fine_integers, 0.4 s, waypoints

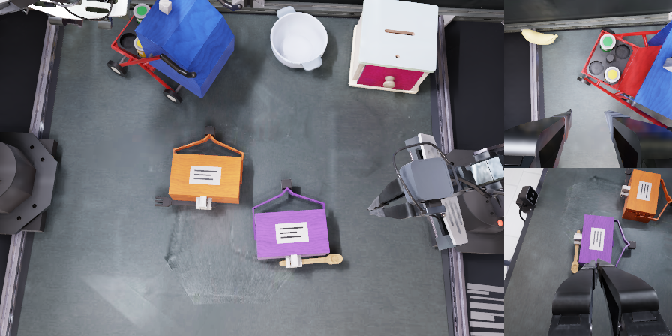R -69 -206 264, -19 70 -69, 97 26 -1, 0. L 214 241 274, 33 8 -94, -2 -100 -9, 33. Camera -196 -25 939, 26 0 -97, 4 -100 1
-6948,-20565,26428,-14821,-19185,-6237,0,21439,24119,27450,-30089,511,-5176,3305

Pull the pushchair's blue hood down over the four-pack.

-6942,-20580,26457,-14813,-19185,-6242,0,22222,15265,28063,-26931,5749,-10380,3400
